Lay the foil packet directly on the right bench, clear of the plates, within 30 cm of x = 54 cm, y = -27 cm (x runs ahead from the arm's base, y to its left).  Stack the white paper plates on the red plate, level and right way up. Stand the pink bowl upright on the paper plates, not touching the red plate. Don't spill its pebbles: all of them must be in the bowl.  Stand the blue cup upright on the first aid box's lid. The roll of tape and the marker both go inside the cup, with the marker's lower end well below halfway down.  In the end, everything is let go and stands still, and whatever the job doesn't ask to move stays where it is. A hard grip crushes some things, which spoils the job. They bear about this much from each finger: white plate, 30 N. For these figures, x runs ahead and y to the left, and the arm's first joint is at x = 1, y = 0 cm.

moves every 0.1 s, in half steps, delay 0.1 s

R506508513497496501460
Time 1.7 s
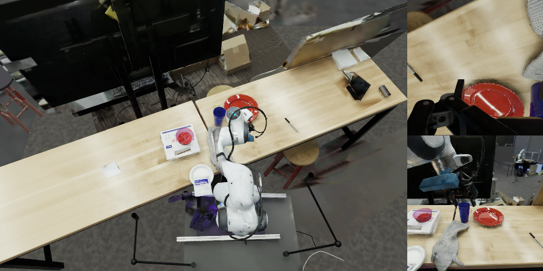C562 R558852437527594522404526505088e542799303

R513514527495492502460
R529530558489482506460
R542540585484472509464
R561554615479464511474
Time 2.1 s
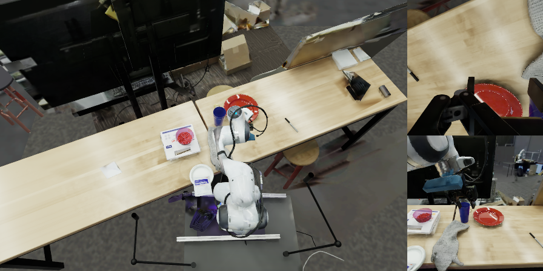C562 R560855441524595520403524499057e544795310

R573562639475458514483
R582566656478458517493
R585568663483458521500
R593568660492462527500
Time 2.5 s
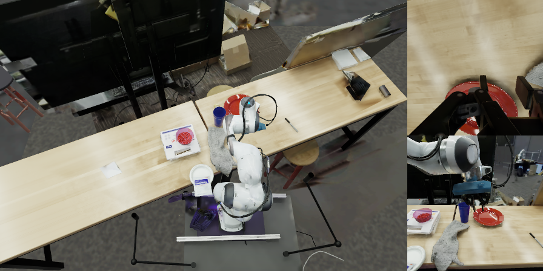C562 R572865459513598515404516478040e549787330

R599564656497464531500
R612562639503468536500
R622562628508472540500
R636564608517478541500
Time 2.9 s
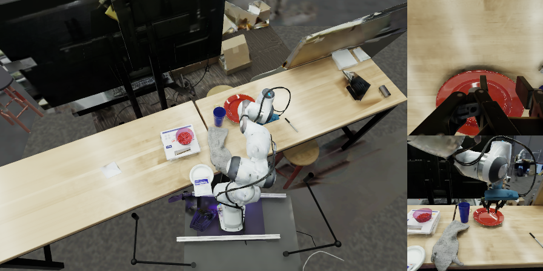C562 R587877476492599515407498463040e554785356

R648566595521482540500
R657568571524486537500
R662568553527490536500
R665566538531492531500
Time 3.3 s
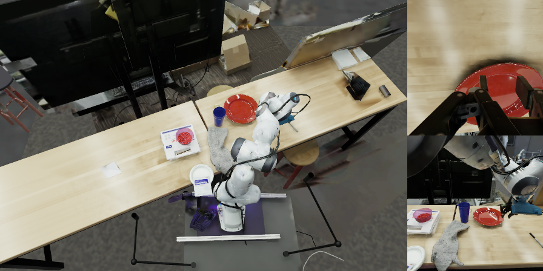C562 R608888485471592525411483457040e561790377

R667564528533492526500
R667558517537492521500
R668554509538492519500
R668546502546492509500
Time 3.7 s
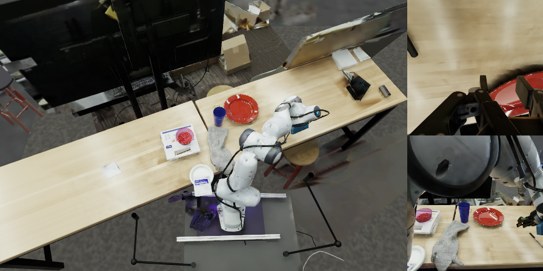C562 R633898485459583539414480454040e572799390

R670542499552490503500
R653534497553490497500
R636526497549490495500
R604514501539492493500
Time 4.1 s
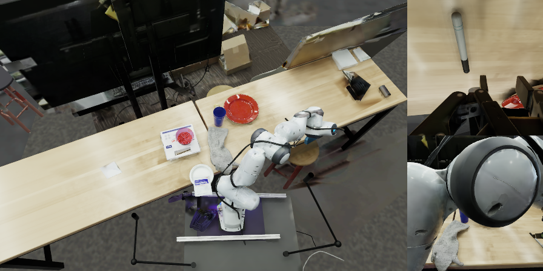C562 R656906481458571556415491448040e586809394

R578504509532492495500
R546496515521494495500
R524490520514494497500
R511486521509496499500
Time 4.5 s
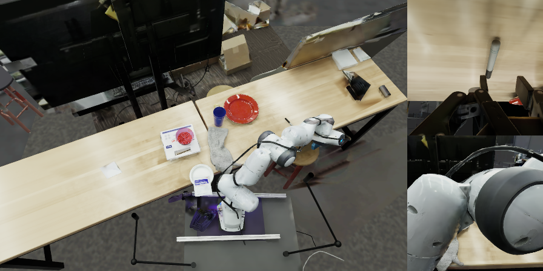C562 R665909480459566562416498447040e593814394

R505484519509496499500
R506486513508496501500
R507488509508498501500
R507490505506498500500
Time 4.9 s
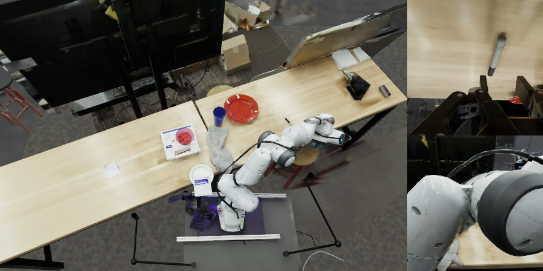C562 R665907482458565563416499445040e594815394

R506494502
hold
hold
hold
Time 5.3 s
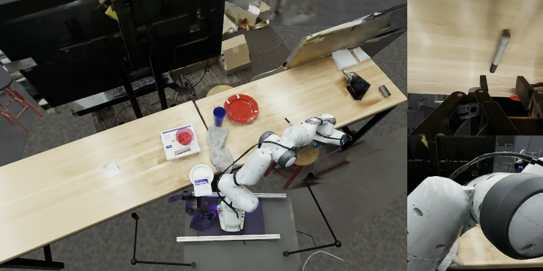C562 R666906482458564564417500445040e595816394

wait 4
R497518497
R495534496500502500500
R491556495
R490572492500504500500
R492568493
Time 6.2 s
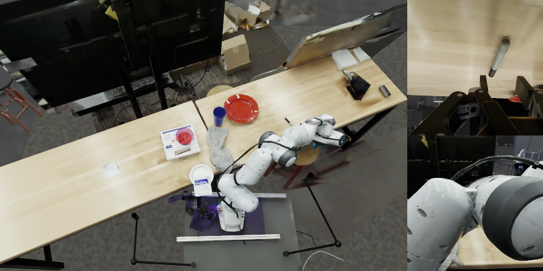C562 R665912482457563564417499444040e596817395

R496558494
R499540497
R501526498
R503514499
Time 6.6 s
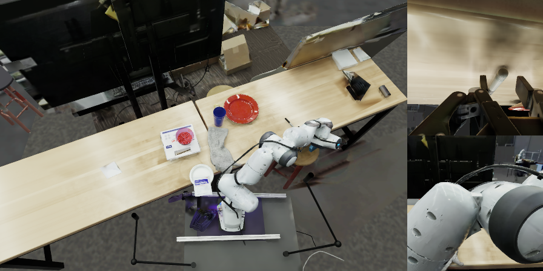C562 R664919481457563564417499445040e597820396

R503508497
R503504497
R503504499
R503504499
R501504498
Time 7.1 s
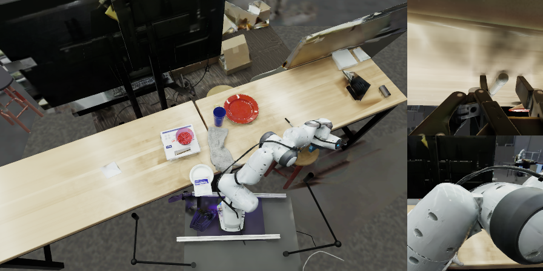C562 R665920481457563564416499445040e597820396

R499504497
R497502497
R498502495
R496502494
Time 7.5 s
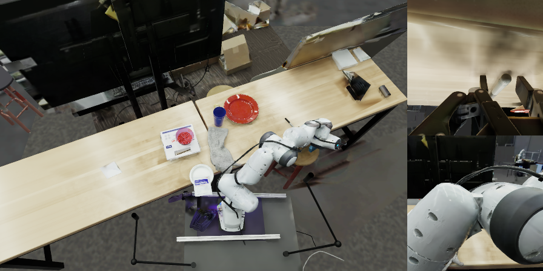C562 R665920482458563565416500446040e597820396

R496502494
R496502494
R496502494
R495502496
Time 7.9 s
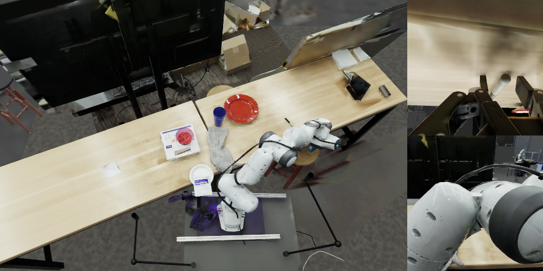C562 R665920481459564565415500447040e597820396

R497502497
R497502497
R496502499
R496502499498498499460
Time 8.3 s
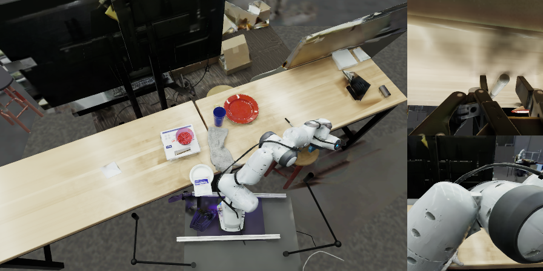C562 R665920481459564565415500447040e597819396

R498502499498498499460
R498502499498500499463
R500504500498500499472
R500504500498500499482
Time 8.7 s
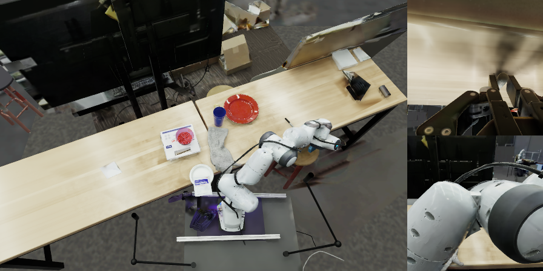C562 R665920481459563565415500447011e597819396

R500504500498500499489
R500504500498500499489
R500504500498500499489
R500504500
R500504500
R500504500
R500504500
R500486500
R500470500
R487434506489496502490
R476400512481494504490
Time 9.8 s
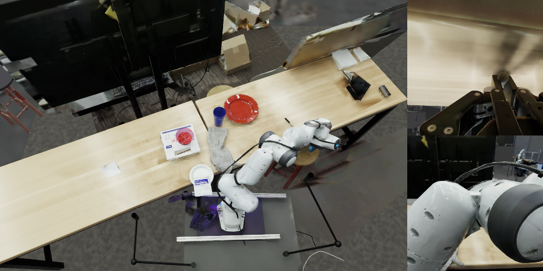C562 R664919481459565564416500445011e595818396

R446370529462492505490
R421350545446488507490
R391346548438492504490
R377354547436498499490
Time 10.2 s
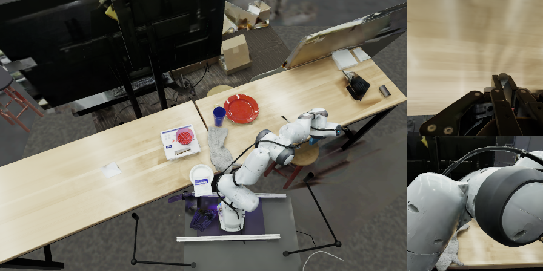C562 R654904485455578544420487441011e588812396

R366368536440508494490
R360376524443514491490
R356380511449518489490
R355382504451522488490
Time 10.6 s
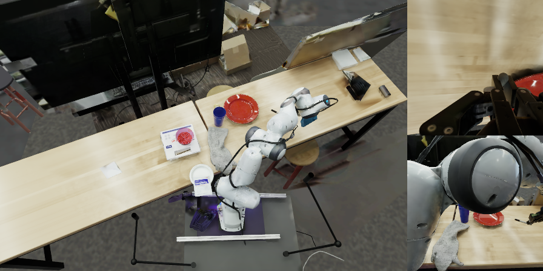C562 R632888493461590519418476448011e575805397

R351386497454524487490
R346390493456524485490
R344396487457524484490
R344398487460524482490
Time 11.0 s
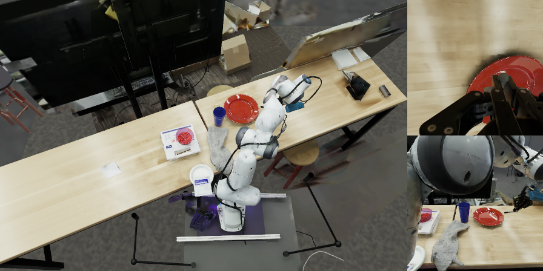C562 R609874495472596501412475460010e564799394

R342404489460524481490
R343406491462522477490
R341412490462522475490
R341418490462522475490
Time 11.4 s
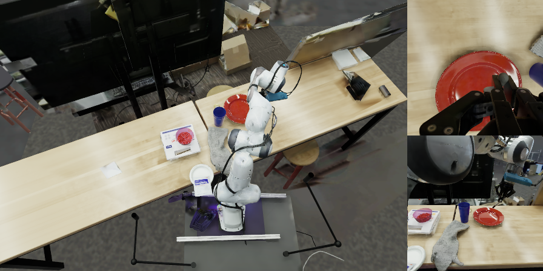C562 R583863494483597485407479470010e555796392

R340428488465520474490
R342438487468518473490
R342456487468518473490
R342468489468518471490
